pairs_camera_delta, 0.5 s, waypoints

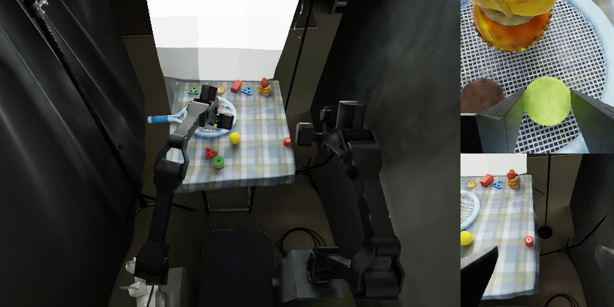R 273 -70 803, -1 -30 95, 100 2 2, 86. L -70 -138 1143, 14 1 99, 97 21 -14, 38. Camera 927, 0 -53 -85

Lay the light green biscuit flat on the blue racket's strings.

R: position x=+0 y=+0 z=+0 rotation rx=+0.1 ry=+0.0 rz=+0.0 | L: position x=+0 y=+5 z=+8 rotation rx=+0.5 ry=-0.2 rz=+0.0 grip=-10
